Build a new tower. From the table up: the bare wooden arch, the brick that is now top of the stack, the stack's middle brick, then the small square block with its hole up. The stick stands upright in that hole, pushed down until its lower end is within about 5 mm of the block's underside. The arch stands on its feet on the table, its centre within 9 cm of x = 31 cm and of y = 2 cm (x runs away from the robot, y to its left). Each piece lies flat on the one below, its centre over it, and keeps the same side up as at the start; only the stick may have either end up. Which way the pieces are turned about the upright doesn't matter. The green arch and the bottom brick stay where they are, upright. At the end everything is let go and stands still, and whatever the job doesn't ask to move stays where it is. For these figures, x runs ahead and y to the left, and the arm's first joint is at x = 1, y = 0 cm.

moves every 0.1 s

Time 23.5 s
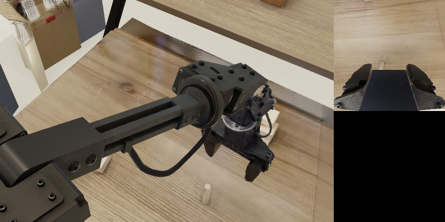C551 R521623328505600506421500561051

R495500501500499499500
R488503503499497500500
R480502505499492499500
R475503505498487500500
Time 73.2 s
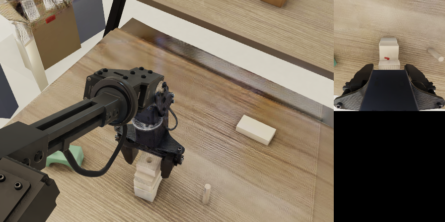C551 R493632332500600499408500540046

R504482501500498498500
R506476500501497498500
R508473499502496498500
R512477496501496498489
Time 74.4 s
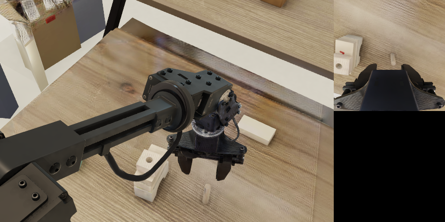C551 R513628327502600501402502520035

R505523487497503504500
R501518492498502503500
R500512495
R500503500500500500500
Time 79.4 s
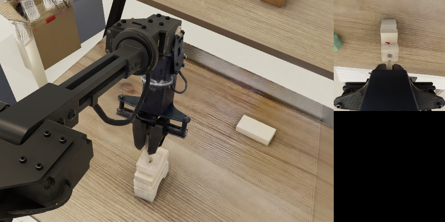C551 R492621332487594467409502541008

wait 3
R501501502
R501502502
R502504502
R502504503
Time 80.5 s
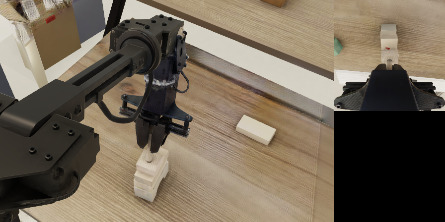C551 R493623334487594468409502541008

R502503503
R501503502
R501502502
R501501503
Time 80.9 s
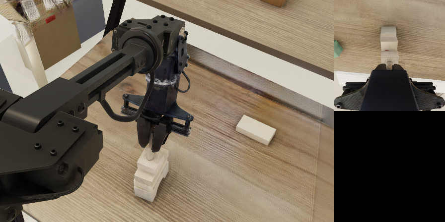C551 R494623335487594468409502541008

R501501501
R500500499
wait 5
R500500499502500499493
R499499498505500497493
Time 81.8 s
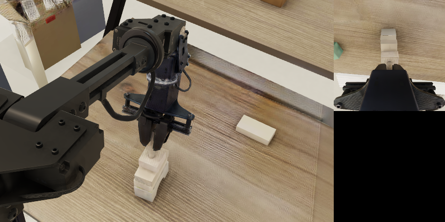C551 R494624336488595470409502541008

R499499498508500496493
R498500497509500495493
R498500496510500495493
R498500495511500495493
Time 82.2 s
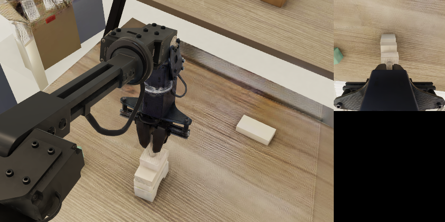C551 R494624335495599484409502541008

R497501495510500495493
R497502495509500495493
R497502495507499496493
R497503495506499497493
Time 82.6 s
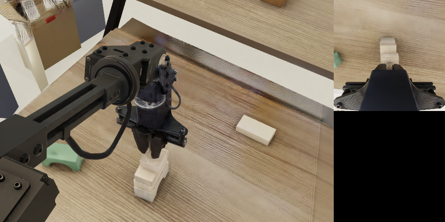C551 R494625334501600496409502541008

R498502496504500498493
R498503496
R498502498
R498502498
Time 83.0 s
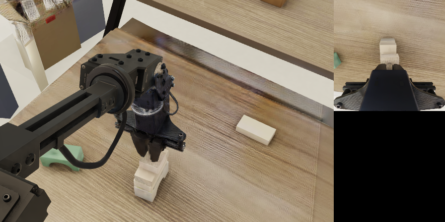C551 R493626333502600499409502541008

R499501499500500500521
R500500501499500500521
R500500501499500500515
hold
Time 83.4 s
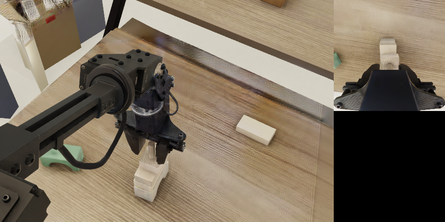C551 R493626333502600499409502541027

hold
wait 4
R500493500
R500486502
R500479502
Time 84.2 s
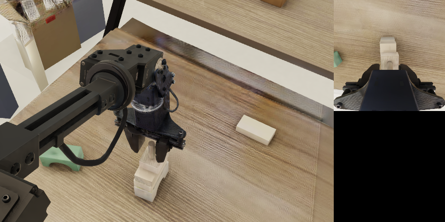C551 R493624333501600498409502541027

R500476501
R495474500
R490475500502498499500
R485485495500497500500
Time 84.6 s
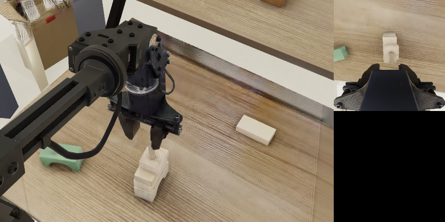C551 R491615333501600498409502542027

R482494490498498501500
R485498491
R488499493
R495498498501500499500
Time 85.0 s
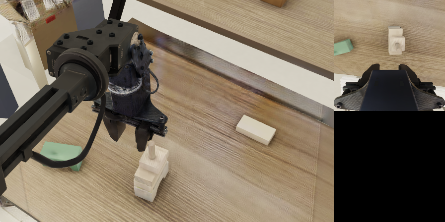C551 R487613330501600498409502541027

R500499501
hold
hold
hold
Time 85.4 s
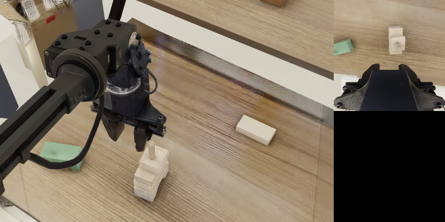C551 R487613330502600498409502542027

hold
hold
hold
hold
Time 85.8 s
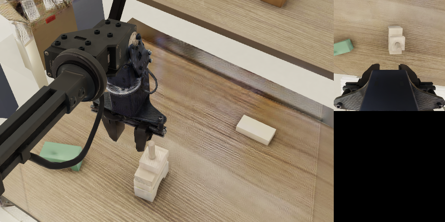C551 R487613330502600498409502542027

hold
hold
hold
hold
